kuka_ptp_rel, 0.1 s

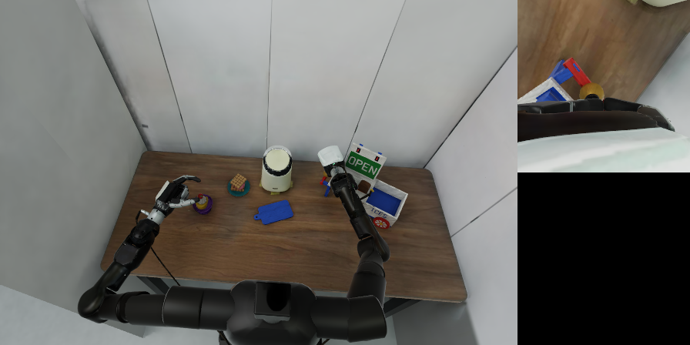R joints -45 -26 24 15 -73 1 36, 621 -215 120, 18 -7 -98, 87 48 12, 0, tips -40 146 164, -39 169 160, -32 123 100, -54 126 97, -74 129 93. L joints -1 65 -9 -18 -57 -2 0, 394 274 261, 9 -98 19, 99 11 10, 62, tips 13 112 183, 14 196 175, 16 127 110, 35 129 106, 53 131 102. Camera -137 25 1165, 57 4 -82, 6 -100 0

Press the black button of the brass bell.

R: PTP_REL {A1 -0.10, A2 0.00, A3 -0.01, A4 0.07, A5 0.04, A6 -0.04, A7 0.02}
L: GRIP(69.4)
